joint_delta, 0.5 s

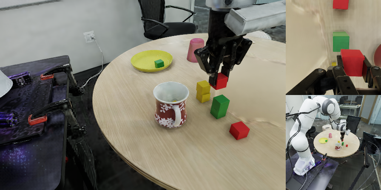R joints -30 34 12 -114 -18 149 -97, 584 -189 120, 2 -4 -100, -100 -1 -1, 30. Camera 306 -496 375, 20 77 -61, 95 -31 -9

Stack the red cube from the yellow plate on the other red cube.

R447580510615523448418470
